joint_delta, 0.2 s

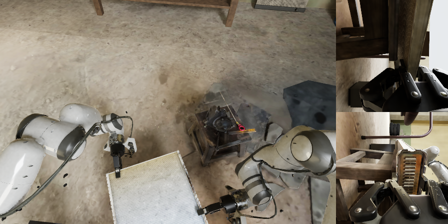R joints -3 48 12 -145 76 104 -102, 174 -173 15, -36 93 -3, -3 2 100, 49. L joints -22 64 8 -88 -39 64 -104, 301 226 26, -96 -29 -1, 0 -3 100, 23. Camera 35 -45 978, 58 5 -81, 9 -100 0

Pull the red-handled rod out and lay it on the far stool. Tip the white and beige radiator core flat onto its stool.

R499536508524502482505460 L508526501531512484508477
